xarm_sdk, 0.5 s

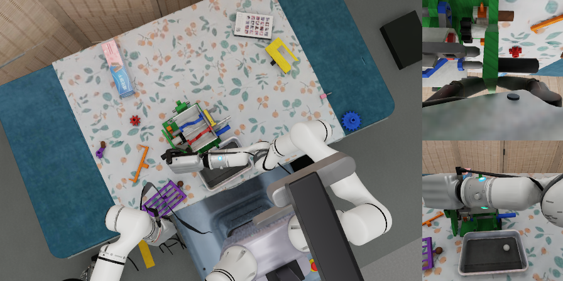R 407 140 141, 77 9 -63, -13 99 -2, 7, tips -11 80 127, -9 113 133, -17 87 82, -34 86 77, -53 91 74. L 237 310 259, 62 34 -70, -69 -19 -70, 25, tips -5 71 134, -4 120 141, 7 85 85, 25 87 81, 44 93 78. Camera 255 77 1385, 10 -5 -99, -44 -90 0
right.set_servo_cartesian([406.9, 139.6, 140.5, -178.5, 50.8, -171.6])
right.set_gripper_position(59)
right.move_thumb(-10.9, 80.3, 127.1)
right.move_index(-9.0, 113.3, 132.7)
right.move_middle(-16.5, 86.5, 81.5)
right.move_ring(-34.4, 86.2, 76.8)
right.move_little(-53.4, 91.1, 73.5)
left.set_servo_cartesian([237.5, 310.3, 259.3, -135.1, 7.0, -68.0])
left.set_gripper_position(212)
left.move_thumb(-5.3, 70.6, 133.6)
left.move_index(-3.6, 119.6, 140.6)
left.move_middle(7.2, 85.4, 85.2)
left.move_ring(25.1, 86.7, 80.7)
left.move_little(43.6, 92.7, 78.2)

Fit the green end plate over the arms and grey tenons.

right.set_servo_cartesian([411.9, 137.3, 137.3, -178.9, 50.2, -173.2])
right.set_gripper_position(0)
right.move_index(-9.0, 113.3, 132.6)
right.move_middle(-16.6, 86.5, 81.6)
left.set_servo_cartesian([237.3, 310.1, 259.2, -135.0, 7.0, -68.0])
left.set_gripper_position(265)
left.move_thumb(-5.3, 70.7, 133.6)
left.move_index(-3.6, 119.5, 140.6)
left.move_little(43.6, 92.7, 78.1)
